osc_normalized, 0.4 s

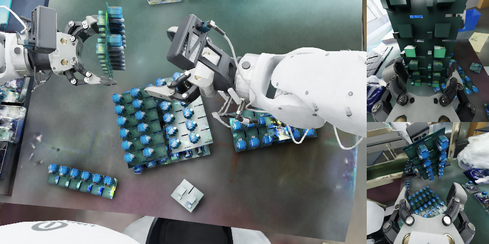R 399 -43 287, 25 96 -14, 96 -27 -9, 101. L 436 50 257, 9 -98 -16, -98 -6 -21, 100. Camera 146 -200 843, 25 18 -95, 5 -98 -17

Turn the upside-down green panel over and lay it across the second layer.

[0.027, -0.013, 0.200, 0.279, -0.236, 0.235, -0.69, -0.150, -0.159, 0.265, -0.389, -0.001, 0.015, 0.02]
